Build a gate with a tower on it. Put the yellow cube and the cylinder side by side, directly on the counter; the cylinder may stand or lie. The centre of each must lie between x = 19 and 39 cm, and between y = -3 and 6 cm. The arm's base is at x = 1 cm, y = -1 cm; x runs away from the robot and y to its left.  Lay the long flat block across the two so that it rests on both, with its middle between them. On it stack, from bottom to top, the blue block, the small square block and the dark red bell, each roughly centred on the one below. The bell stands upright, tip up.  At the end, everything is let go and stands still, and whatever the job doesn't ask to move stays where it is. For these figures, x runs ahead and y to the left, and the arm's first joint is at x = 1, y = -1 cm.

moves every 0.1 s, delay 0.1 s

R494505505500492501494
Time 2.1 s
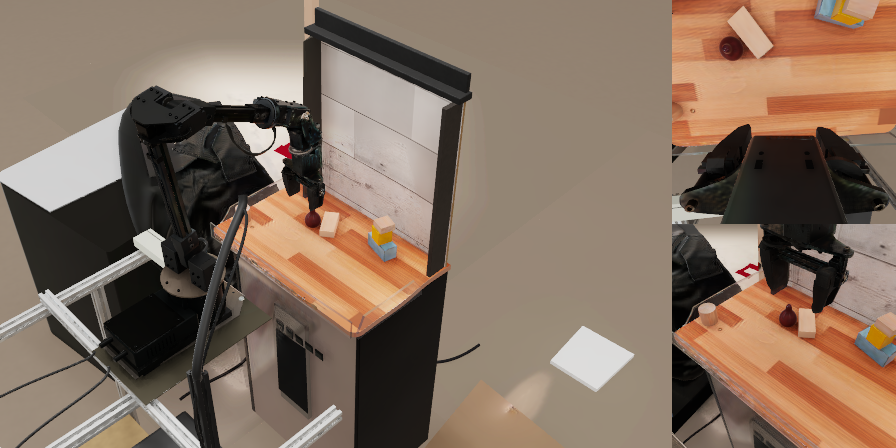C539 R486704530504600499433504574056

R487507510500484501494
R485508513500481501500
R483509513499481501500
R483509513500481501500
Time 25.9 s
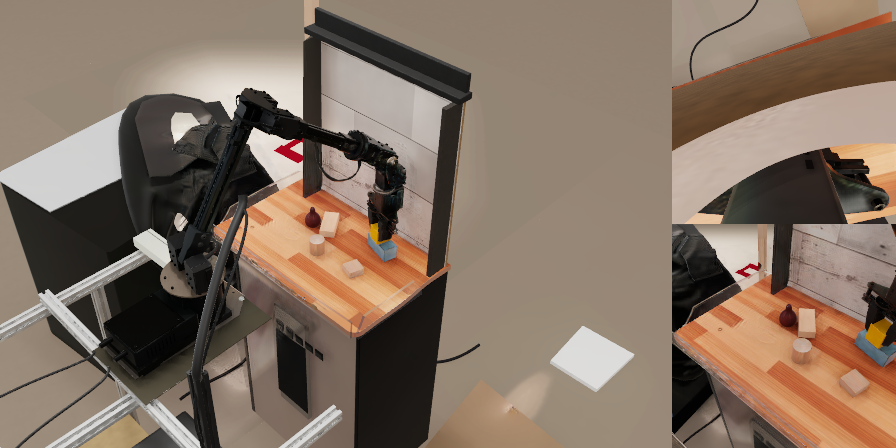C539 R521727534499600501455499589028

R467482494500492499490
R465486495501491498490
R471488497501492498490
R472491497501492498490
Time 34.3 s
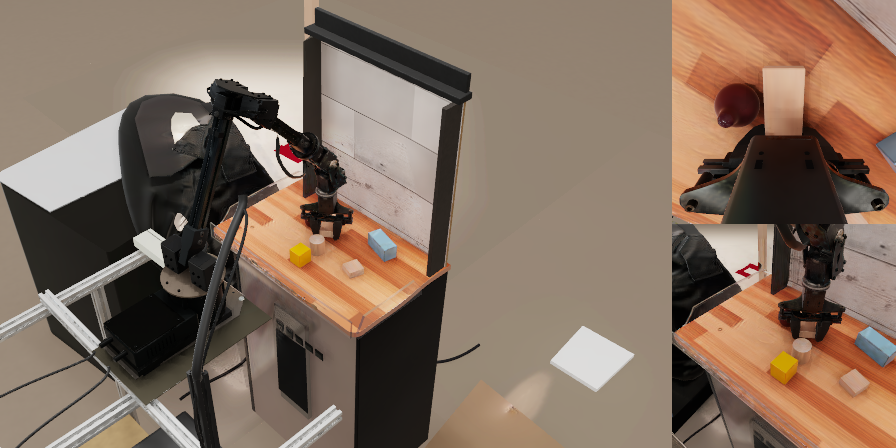C539 R495738546500600501401499516030

R500500501500500500491
R500499500500500500491
R500499500500500500491
R502488502
R503476505501500499490
R499468496501505500490
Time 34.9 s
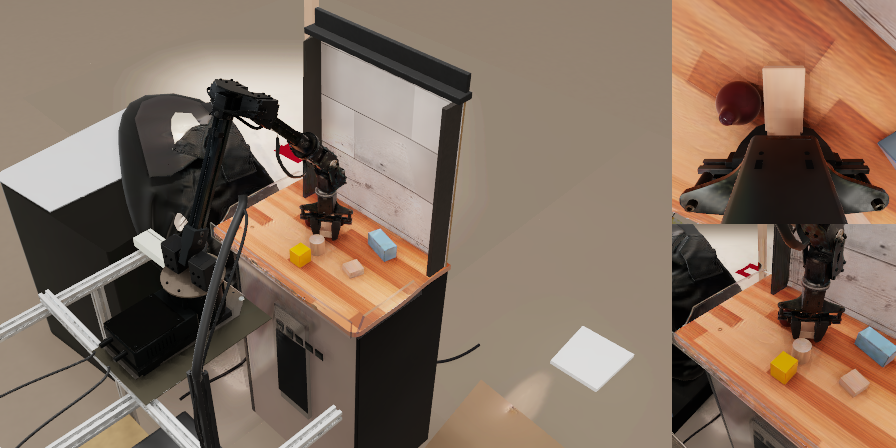C539 R495737545498600499401498516029

R496461490501511499490
R492468484500516499490
R490478482501518499490
R489488481501517499490
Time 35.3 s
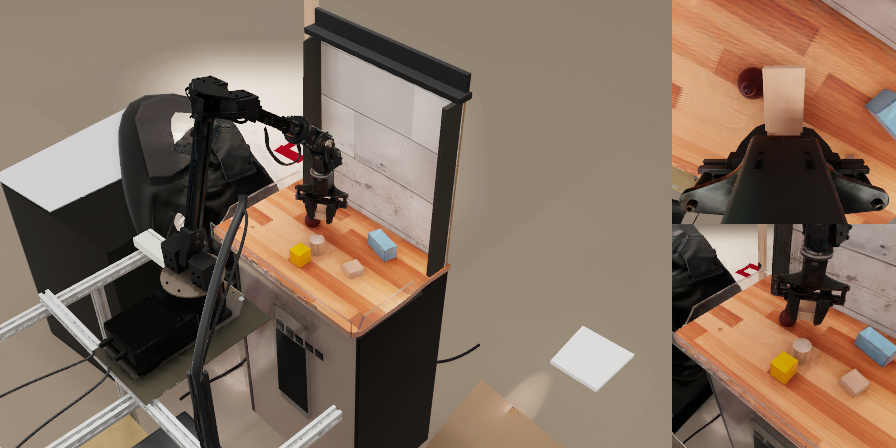C539 R492725543498600501405498530029

R490493482501517498490
R490497481501518499490
R490500481501518499490
R491502482501517499490
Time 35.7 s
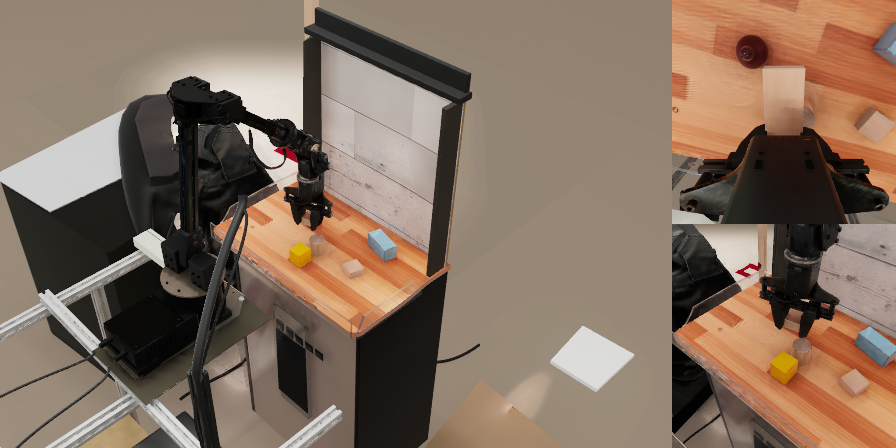C539 R487723535498600501415498552029

R493503484501515499490
R495503487501512499490
R498501492501507499490
R500502494500506499490
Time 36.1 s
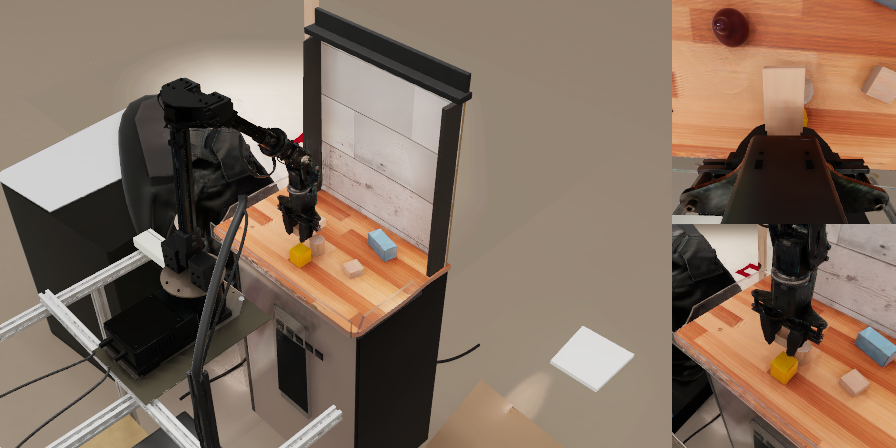C539 R483725530498600501425498566029

R500503494501506499490
R499505493500505499490
R499504493500506499490
R499504494500506499490
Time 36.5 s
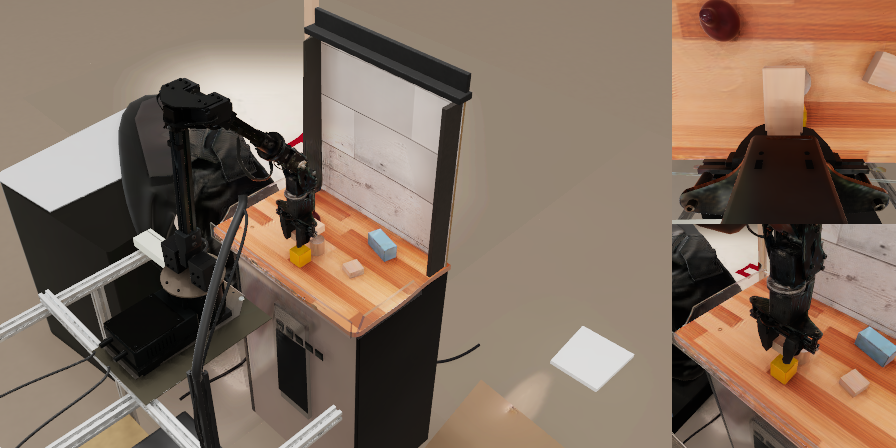C539 R482727528498600501429498570029

R499504494500505500490
R500503495500504500490
R501501497
R502500497
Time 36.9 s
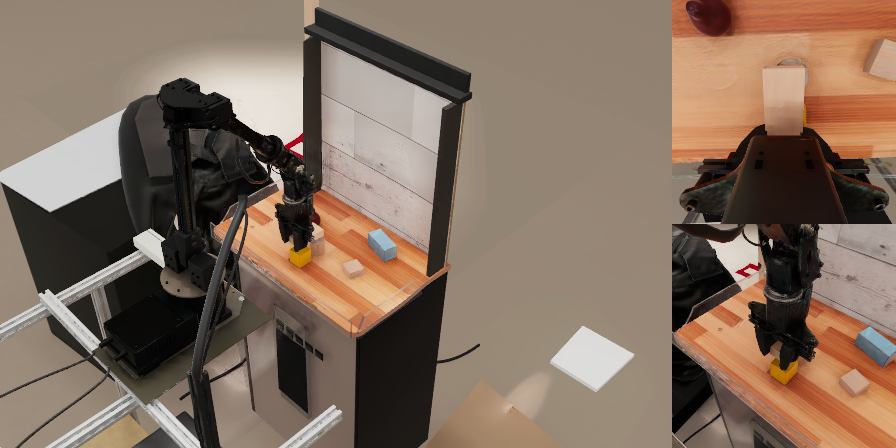C539 R481728527498600501432498573029

R502500497
R502500498
R501500498
R501500498
hold
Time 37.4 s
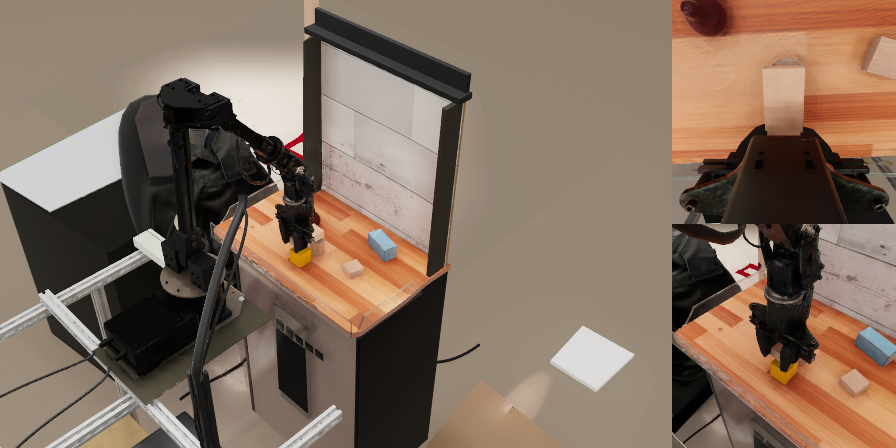C539 R481728526498600501433498574029

hold
hold
hold
R500503500
R501506499
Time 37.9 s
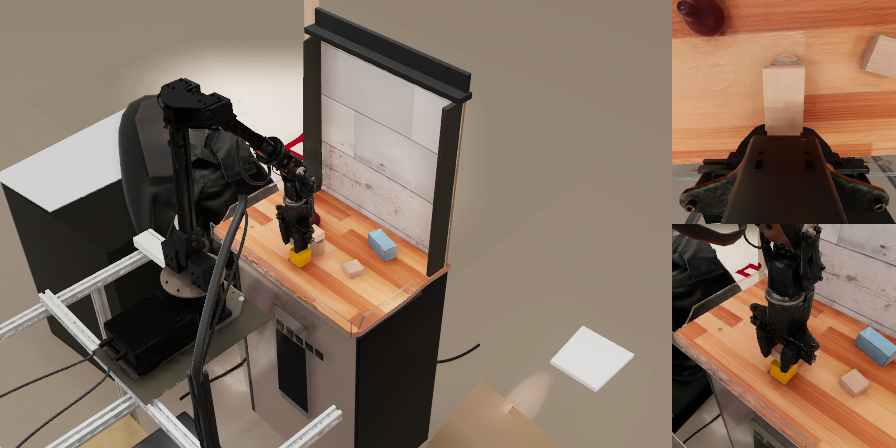C539 R482728526499600501433498574029

R499506498499499500490
R499505499
R499506499
R499504499
